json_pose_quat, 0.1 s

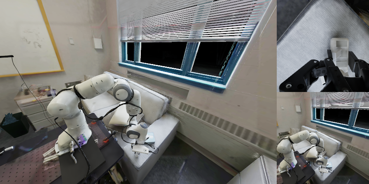R 342 -285 97, -13 2 -99, -63 77 10, 30. Camera -26 -617 996, 65 62 -44, 71 -70 4
{"arm": {"position": [0.342, -0.285, 0.097], "rotation": [0.058, 0.335, -0.940, -0.031], "gripper": 0.030}}

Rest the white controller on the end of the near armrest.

{"arm": {"position": [0.338, -0.285, 0.094], "rotation": [0.058, 0.336, -0.939, -0.035], "gripper": 0.000}}
